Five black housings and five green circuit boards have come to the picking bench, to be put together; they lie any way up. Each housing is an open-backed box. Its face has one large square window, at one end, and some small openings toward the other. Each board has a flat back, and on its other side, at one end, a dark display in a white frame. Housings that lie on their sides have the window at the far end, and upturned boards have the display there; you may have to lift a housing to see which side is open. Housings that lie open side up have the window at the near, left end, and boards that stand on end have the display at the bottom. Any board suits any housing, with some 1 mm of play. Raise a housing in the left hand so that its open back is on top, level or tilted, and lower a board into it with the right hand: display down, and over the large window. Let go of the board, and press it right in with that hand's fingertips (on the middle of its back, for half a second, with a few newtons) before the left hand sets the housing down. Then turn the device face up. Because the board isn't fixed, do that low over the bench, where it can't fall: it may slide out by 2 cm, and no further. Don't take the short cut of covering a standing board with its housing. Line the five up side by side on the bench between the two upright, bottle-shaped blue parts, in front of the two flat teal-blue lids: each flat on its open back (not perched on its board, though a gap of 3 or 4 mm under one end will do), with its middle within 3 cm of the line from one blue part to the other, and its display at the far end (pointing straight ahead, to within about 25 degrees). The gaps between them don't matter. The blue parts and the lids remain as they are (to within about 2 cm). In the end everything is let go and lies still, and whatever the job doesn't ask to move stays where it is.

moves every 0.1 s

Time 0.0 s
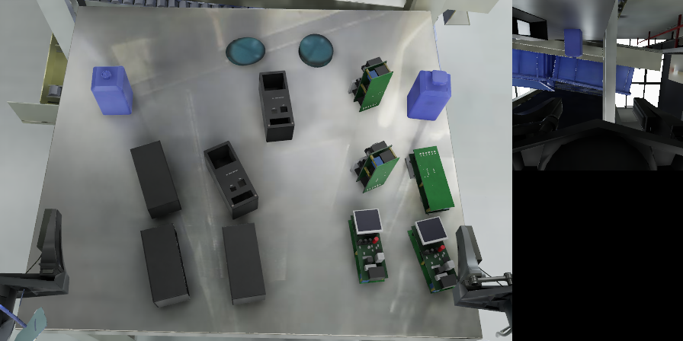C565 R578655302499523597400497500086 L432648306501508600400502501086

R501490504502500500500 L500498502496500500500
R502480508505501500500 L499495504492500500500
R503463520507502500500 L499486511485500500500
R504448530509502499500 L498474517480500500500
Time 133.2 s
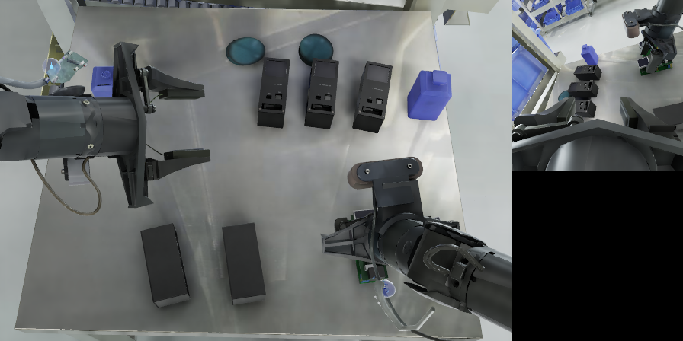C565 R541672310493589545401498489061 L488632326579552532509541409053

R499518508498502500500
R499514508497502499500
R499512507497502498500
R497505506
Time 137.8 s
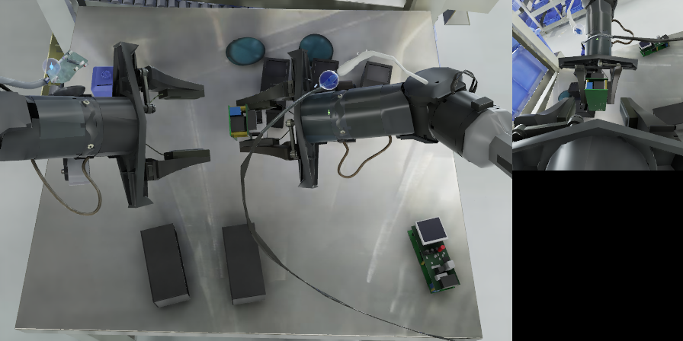C565 R499650335412545514492457590034 L488632326579552532509541409053

L504501505499504499500
L506503508500503499500
L508503509
L514506511
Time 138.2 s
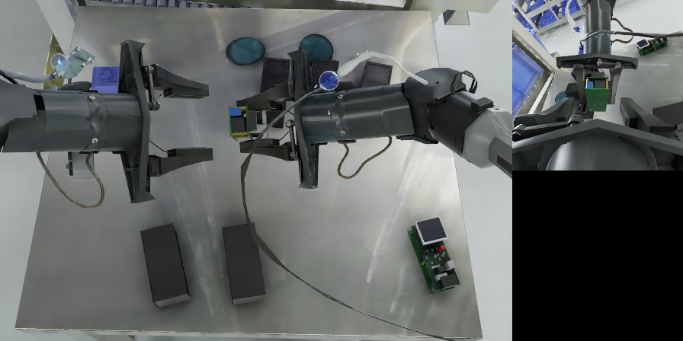C565 R499650335412545513492458590034 L489634327580553529507540408053

L519508512
L523510512
L523510511
L520509509
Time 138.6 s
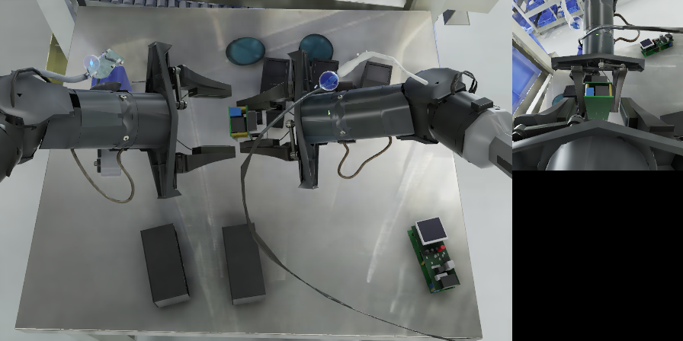C565 R499651335412545513492458590034 L496638330580553528507539408053

L517508507501500500500
L511504504
L507500502
L504496502502500500460
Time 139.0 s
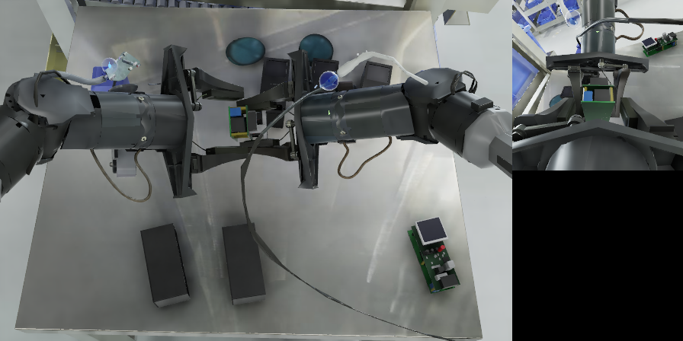C565 R499651335412545513492458590034 L499641331580553528507539408047

L503496501502501500460
L503496501502501500460
L503496501502501500467
L502496501502500500467
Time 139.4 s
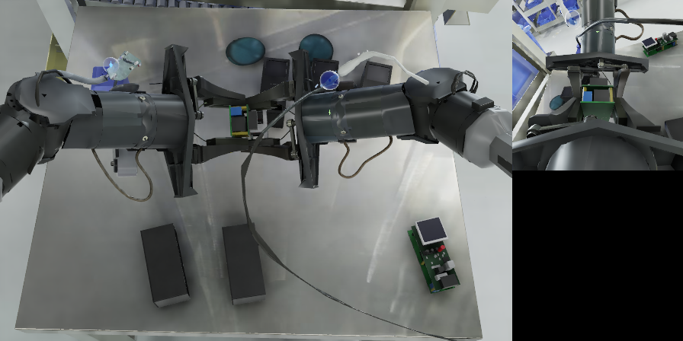C565 R500650335412545514493457590034 L499641331580553528507539408034

L502496501502500500467
L502497500
L501497500
R500501500499500500524 L501497500
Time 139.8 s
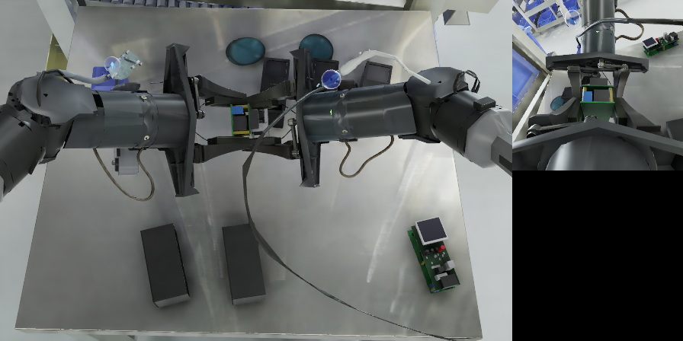C565 R500650336412544514493457590036 L499641332580553529507540408034

R500501500499500500524 L500498500
R499501500499500500521 L500498500
hold
hold
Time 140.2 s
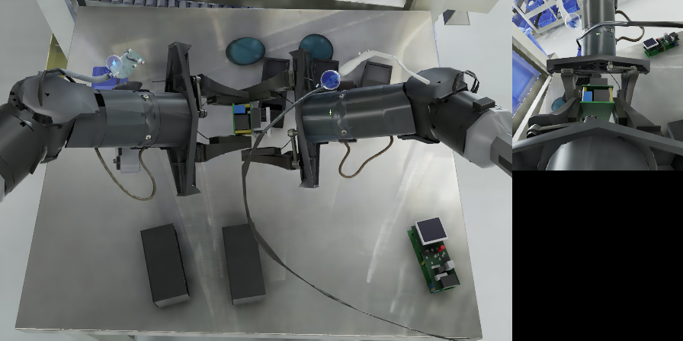C565 R500650335411544514493457590058 L500640332580553529506541409034

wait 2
R506499499499499499500
R512496497
R525491497
R538485500501501500500
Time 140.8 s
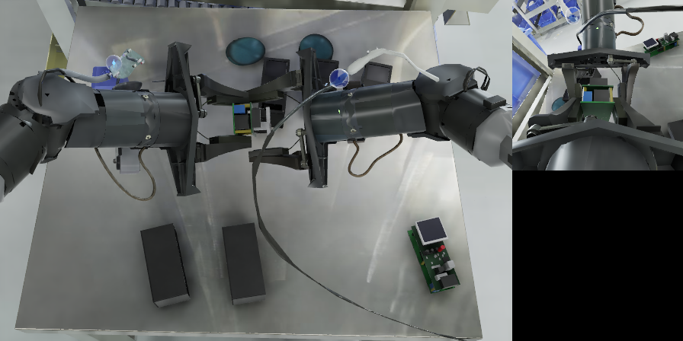C565 R503648335411544512492459591058 L500640332580552529506541409034

R550486511501507500500 L500506493502504506490
R556489520500511499500 L500512487504509512490
R562495531500517499500 L501520479509516523490
R566498537500520499500 L502525473513521531490
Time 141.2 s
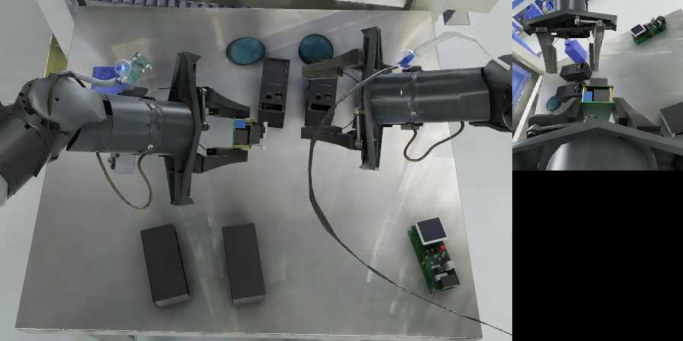C565 R521644342413544524504458591058 L499644327574562524490546412034

R570500537500521499500 L501525476518524536490
R571501534500522499500 L497526484521524538490
R564501526500519499500 L496523497525523539490
R557500520500516499500 L496521508528522538490
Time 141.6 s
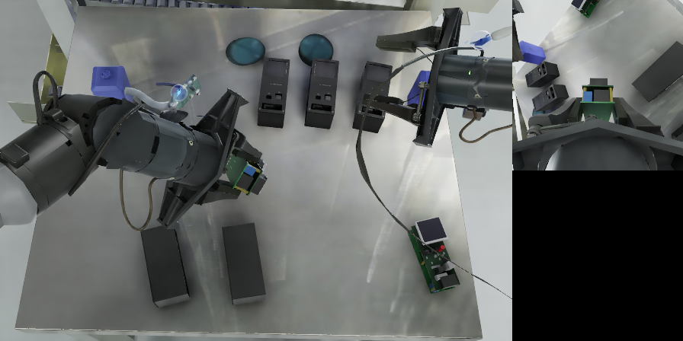C565 R543644352421544543524458587058 L499651319552583520447549431034

R536501511500510499500 L500519520531522538490
R519501505500506499500 L504517527533523537490
R507501501 L514512534535523536490
R504501500 L522507537537524535490
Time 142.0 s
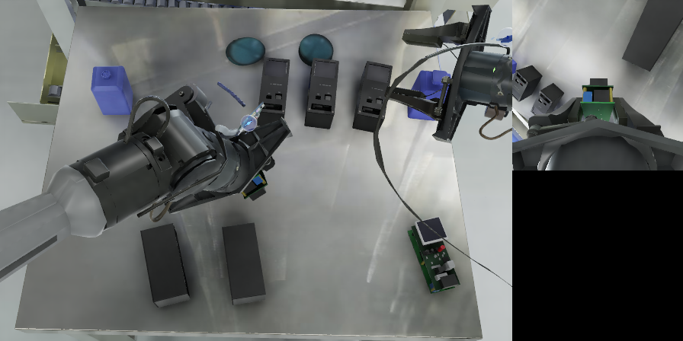C565 R549643354424544548529457586058 L501658324524590536416537462034

R504502500 L535504537539526532490
R504502501 L544502535540528531490
R504502501 L554503527539528527490
R503502501 L561503521538529525490
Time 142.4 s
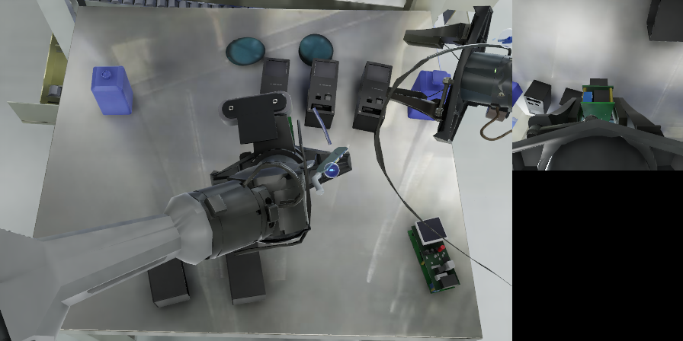C565 R549644354424545548529458586058 L515663330510580560401515496034

R502501501 L557504511532525519490
R502501501 L552504505526522514490
L534496505519515508490
L520488507514510505490
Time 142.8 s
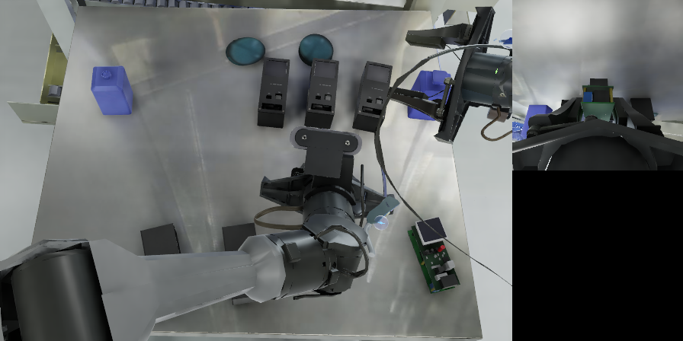C565 R550644354425545549530458585058 L528671329512571570401501516034

L511481510512507502490
L508479510511506502490
L508479510511506502490
L507480510511506502490
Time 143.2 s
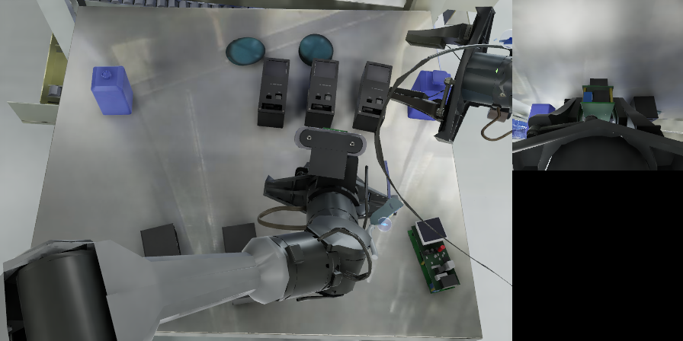C565 R550644354425545549530458585058 L529670329513569571401501517034

L506482509510505502490
L504485508508504502490
L502488506506503502490
L501491505505502501490
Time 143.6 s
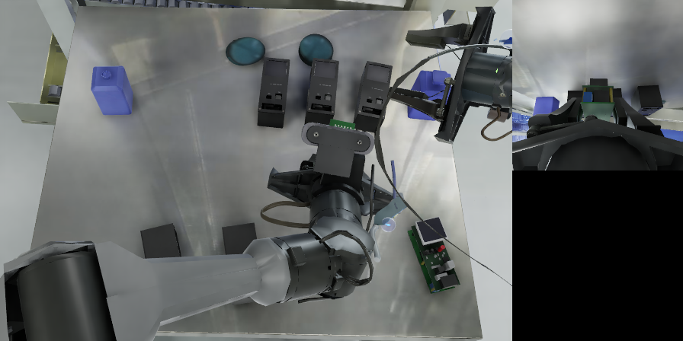C565 R550644354425545549530458585058 L530667331515565575402499520034

L500494503503501501490
L500496501
L499498500
hold
